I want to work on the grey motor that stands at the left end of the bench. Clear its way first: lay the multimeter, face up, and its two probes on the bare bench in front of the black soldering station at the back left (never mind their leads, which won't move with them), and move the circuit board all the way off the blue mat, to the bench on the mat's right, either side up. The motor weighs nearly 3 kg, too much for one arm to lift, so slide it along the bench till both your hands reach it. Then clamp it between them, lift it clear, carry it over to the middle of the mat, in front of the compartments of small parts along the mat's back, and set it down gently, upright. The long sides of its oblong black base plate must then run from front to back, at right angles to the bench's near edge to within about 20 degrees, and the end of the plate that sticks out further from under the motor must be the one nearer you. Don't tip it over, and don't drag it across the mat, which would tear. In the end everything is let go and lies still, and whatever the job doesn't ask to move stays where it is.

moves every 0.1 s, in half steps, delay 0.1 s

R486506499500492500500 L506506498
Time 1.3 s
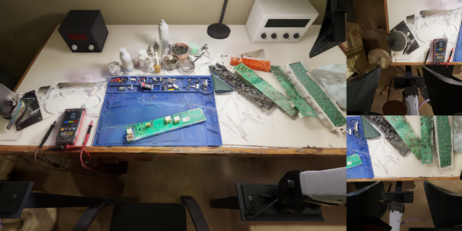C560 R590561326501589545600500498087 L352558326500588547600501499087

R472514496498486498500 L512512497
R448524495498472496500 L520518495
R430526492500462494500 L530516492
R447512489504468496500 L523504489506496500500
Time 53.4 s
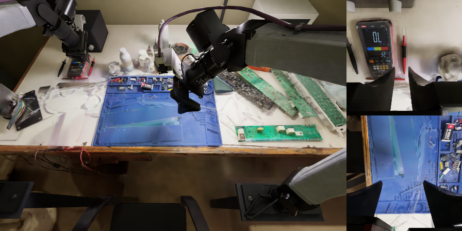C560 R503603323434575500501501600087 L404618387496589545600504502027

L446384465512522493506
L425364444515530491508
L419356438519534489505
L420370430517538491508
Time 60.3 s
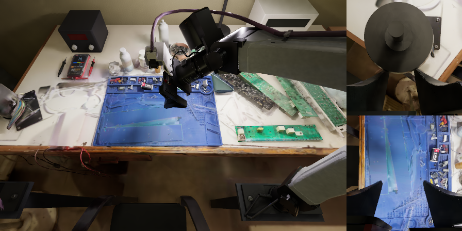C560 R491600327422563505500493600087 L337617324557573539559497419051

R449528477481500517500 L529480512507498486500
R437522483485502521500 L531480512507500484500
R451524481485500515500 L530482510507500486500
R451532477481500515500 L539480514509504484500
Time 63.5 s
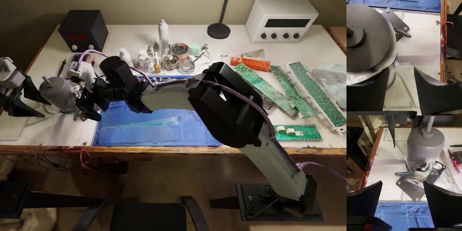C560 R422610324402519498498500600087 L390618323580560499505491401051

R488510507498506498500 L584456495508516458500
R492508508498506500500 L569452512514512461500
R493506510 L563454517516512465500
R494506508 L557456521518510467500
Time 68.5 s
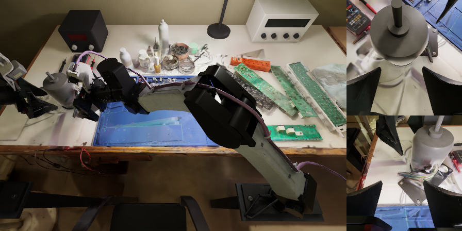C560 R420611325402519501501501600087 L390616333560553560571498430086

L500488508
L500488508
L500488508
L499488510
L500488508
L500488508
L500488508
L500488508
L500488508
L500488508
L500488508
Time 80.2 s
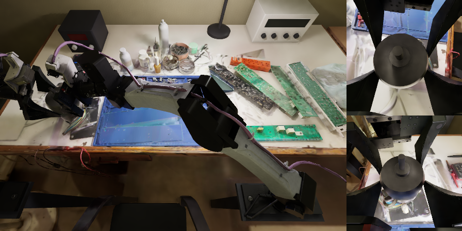C560 R410606327402519500500500600088 L405613326585551516518501402087

R477532473 L530496496497510490500
R477532473 L530496494497510490500
R480534471 L530496494497512490500
R480532471 L530496494495512490500
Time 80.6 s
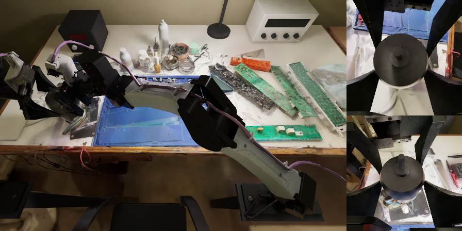C560 R410606327402519500500500600088 L405613326584551516518501402087

R480534471498496500460 L530496494497512490460
R480532471498496500460 L530496494497512490460
R480534471498496500460 L530496494497512490460
R480534471 L530496494497512490490
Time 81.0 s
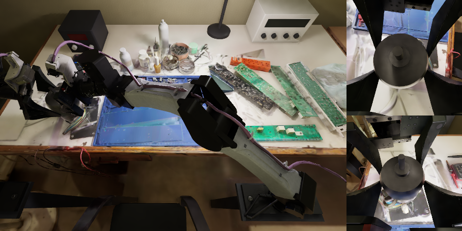C560 R410606327402519500500500600088 L405613326584551516518501402087

R480534471 L530496494497512490490
R481534477498498500490 L526500495496510494490
R485534481 L520502497496508496490
R487536485498500498490 L518504497496506496490
R489536489 L514508501496504498490
R492538494496502498490 L510510501494502500490
R494538498 L506512502494502502490
R494538498 L506512502
R494538498 L506512502
R494538498 L508512502
R492538496 L508512502
R492538496 L506512502
R494538498 L506512502
R492538498 L506512502
R494538498 L506512502
R494538498 L506512502
R494538498 L508512502
R494538498 L506512502
R494538498 L506512502
R494538498 L508512502
R494538498496502498514 L508512502496502502514
R492538496 L506512502
R494538498 L506512502
R494538498 L506512502
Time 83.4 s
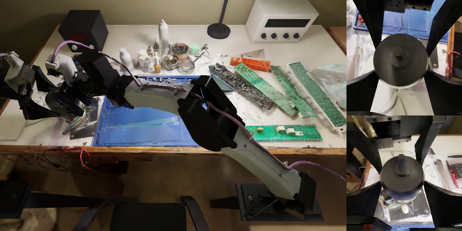C560 R410606327402519500500500600088 L405613326584551516518501402087

R492538496 L506512502
R494538498 L506512502
R494538498 L506512502
R492538496 L506512502
R494538498 L506512502
R496548498 L502520502
R500558498 L496526502
R500568498 L504524502496504500500
R502576500 L510522501496504498500
R496574492496500494500 L516520499494506498500
R489572485496500494500 L520516497494508496500
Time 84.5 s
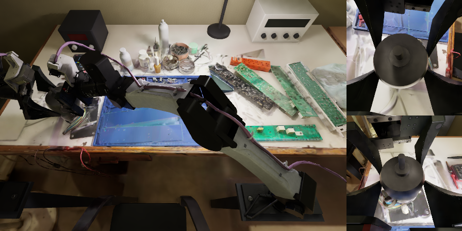C560 R410606327401516500500500600088 L405613327585551516518501402087

R483570477498498494500 L526514493496510494500
R480568471498498494500 L530510494496512492500
R480568471498498494500 L530510494496512492500
R480568471498498494500 L530510492496512492500
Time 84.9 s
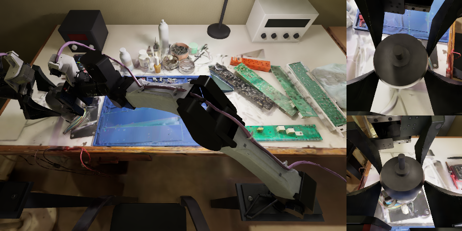C560 R410606327401516499499500600088 L405613327585550516518501402087

R480568469498498494500 L530512492496512492500
R480568469498498494500 L530512492496512492500
R480568469498498494500 L530510492496512492500
R480568469498498494460 L530512492496512492460
R480568469498498494460 L530512492496512492460
R480568469498498494460 L530512492496512492460
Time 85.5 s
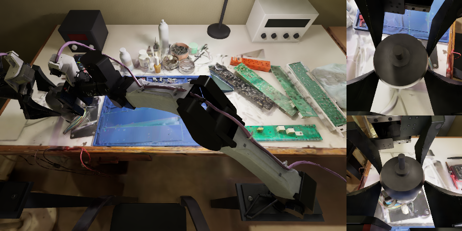C560 R410606327401516499499500600088 L405613327585550516519501402087

R480568469498498494460 L530512492496512492490
R480568469498498494460 L530512492496512492490
R483570475498500492490 L524514493496510496490
R485570481498500492490 L520518493496508498490
R487570483498500492490 L518520495496508498490
R489572487496502492490 L514522497494506500490
R492574492496502492490 L508526498494504502490
R494574496496504492490 L506528500494502504490
R494574496496504492490 L506528500496502504490
R494574496496504492490 L506528498494502504490
R494574496496504492490 L506528498494502504490
R494574496496504492490 L506528498494502504490
R494574496496504492490 L506528498494502504490
R494574496496504492490 L506528498494502504490
R494574496496504492490 L506528498496502504490
R494574496496504492490 L506528498494502504490
R494574496497504490490 L506528498494502504490
R494574496496504492490 L506528498494502504490
R494574496496504492490 L506528498494502504490
R494574496496504492490 L506528498496502504490
R494574496496504492490 L506528498496502504490
R500500500500500500490 L500500500500500500490
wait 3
R500504500500500500514
R500502500
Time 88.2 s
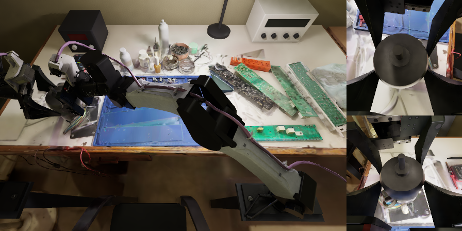C560 R410606328401516499499500600088 L405613327585550516519501402087

hold
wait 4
R512504499500500498500
R526506499498502496500
R538514500496502492500
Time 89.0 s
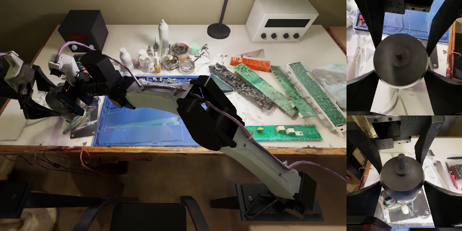C560 R410607328401516500500500600088 L405613327585550516519501402087

R544512500496502492500
R534512504
R522518503
R510520507
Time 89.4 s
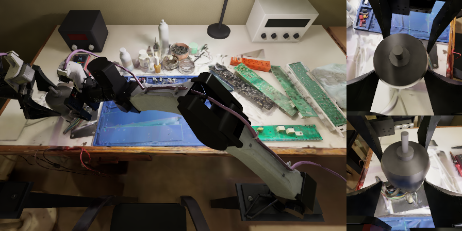C560 R414612326402520500501502600088 L405613327585550516519501402087

R502518508
R492518508
R485518509
R481522511 L504498498500502498490
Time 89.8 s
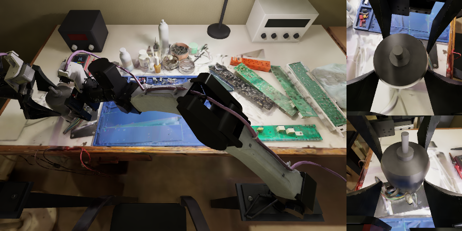C560 R413611326402518500501501600088 L405613327585550516519501402087

R479534509 L506496498
R478538499 L510494497500504496490
R479536489498498496500 L514492495500506494490
R479530479 L516490493500506492490
